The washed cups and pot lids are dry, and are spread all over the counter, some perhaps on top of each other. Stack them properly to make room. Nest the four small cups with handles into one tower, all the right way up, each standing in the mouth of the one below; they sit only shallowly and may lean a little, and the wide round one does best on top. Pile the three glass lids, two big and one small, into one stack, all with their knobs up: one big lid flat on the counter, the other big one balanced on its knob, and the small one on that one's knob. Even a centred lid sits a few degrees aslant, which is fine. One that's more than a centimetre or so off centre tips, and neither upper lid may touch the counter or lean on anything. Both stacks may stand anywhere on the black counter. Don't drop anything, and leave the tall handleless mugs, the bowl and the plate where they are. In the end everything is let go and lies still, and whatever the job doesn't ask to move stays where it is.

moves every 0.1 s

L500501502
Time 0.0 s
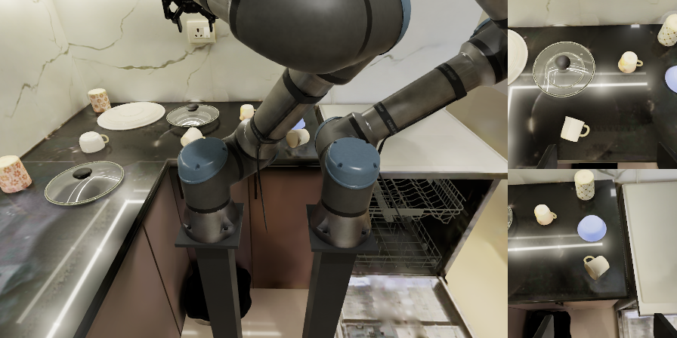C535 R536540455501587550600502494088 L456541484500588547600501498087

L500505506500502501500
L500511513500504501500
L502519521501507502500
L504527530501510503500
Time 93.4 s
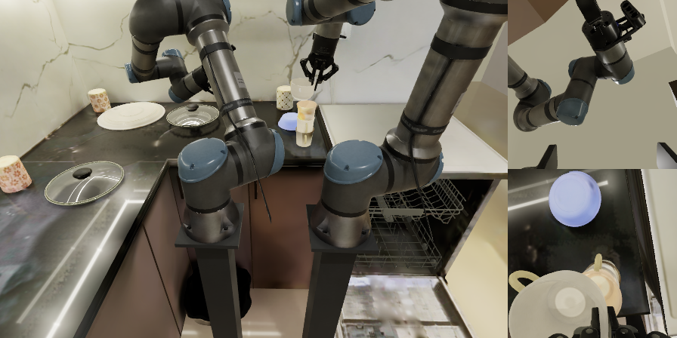C535 R549591499487599505597514479010 L482560502577446467504452588087

R518501491495501493490
R509501496498501496490
R505501498
R502501500
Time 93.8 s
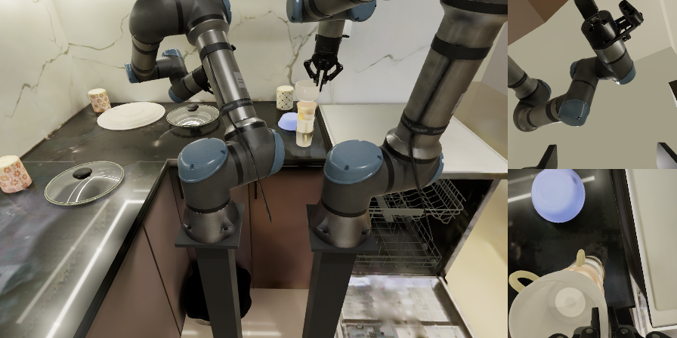C535 R553591497492600503597509478010 L482560501577446467504452588087

hold
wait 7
R500502500
R500504499
R500506499
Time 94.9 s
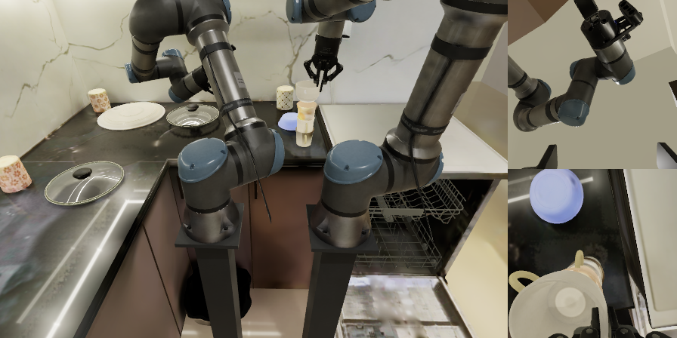C535 R553592497492600503597508478010 L482560501577446467504452588087

R500507499
R500507499
R500507499
R500505499501500500490
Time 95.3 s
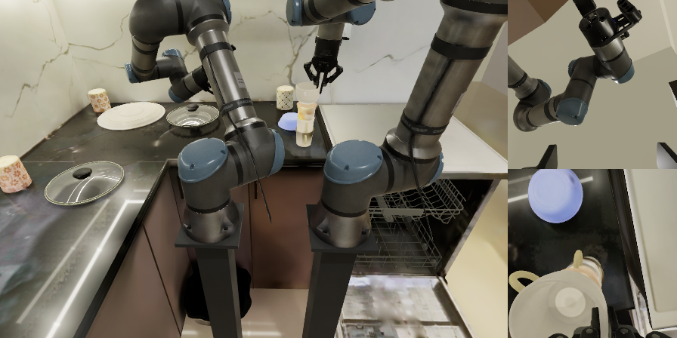C535 R553593497492600503597508478010 L482560501577446467504452588087

R500505499
R500504500
R500504500
R501504500
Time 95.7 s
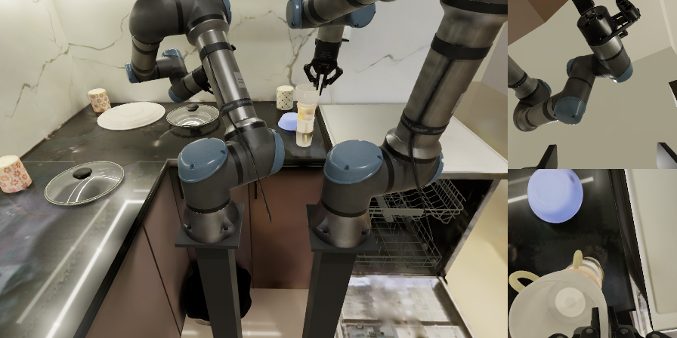C535 R553595497492600504597509478010 L482560501577446467504452588087

R501504500
R501504500
R500504500
R500504500
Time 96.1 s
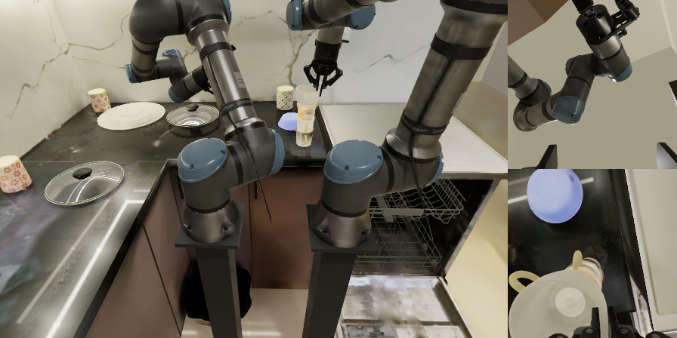C535 R553595497492600504597509478010 L482560501577446467504452588087

R500504500
R500504500
R500504500
R501504500
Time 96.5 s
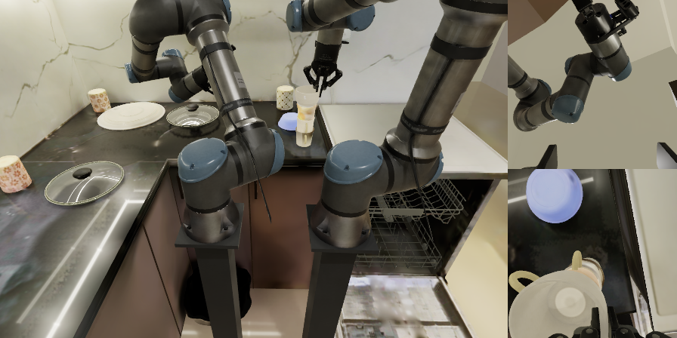C535 R553596497492600504597509478010 L482560501577446467504452588087

R501503500
R501502500
hold
hold
hold
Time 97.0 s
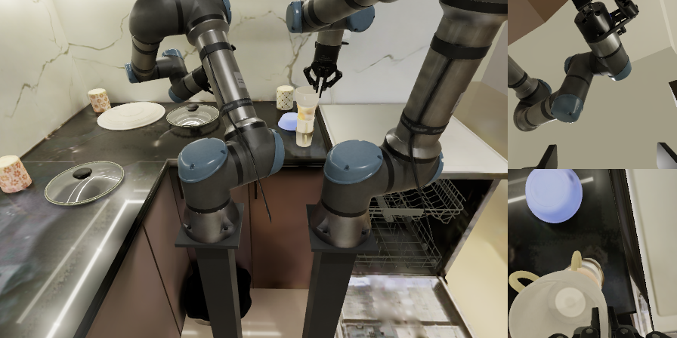C535 R553597497492600504597509478010 L482560501577446467504452588087

R500500500500500499540
R500500500500500499540
R500500500500500500540
R499500500500500500540
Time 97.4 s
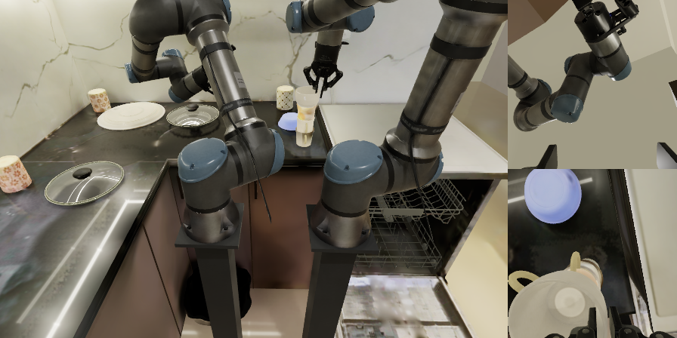C535 R553597497493600504597508478023 L482560501577446467504452588087

R500499499499500500540
R499499499499500500540
R500493500500500500540
R499487501500500500537
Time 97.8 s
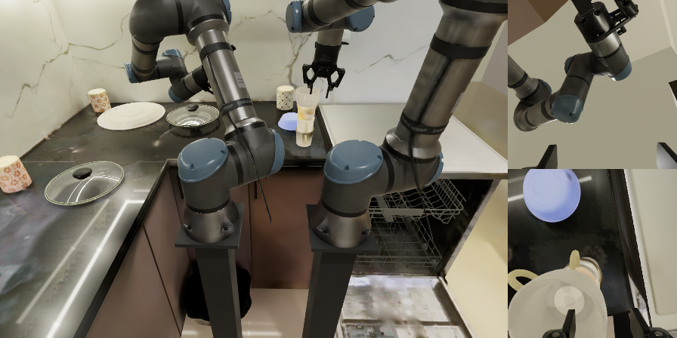C535 R553597497493600503597508478058 L482560501577446467504452588087

R499481501500500500535
R500477501500500500525
R500475501501500500510
R500474501
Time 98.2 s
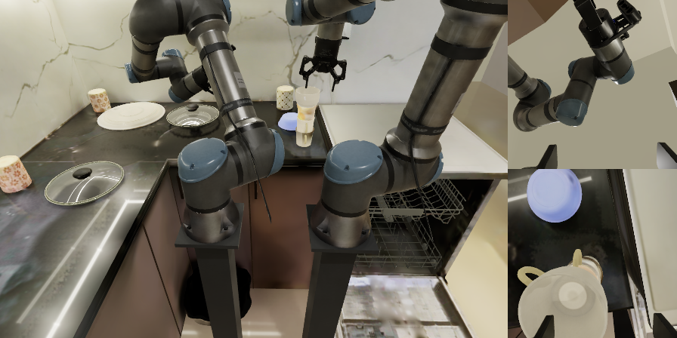C535 R553592497493600503597508478087 L482560501577446467504452588087

R500476501
R500476500
R500476500
R500475500
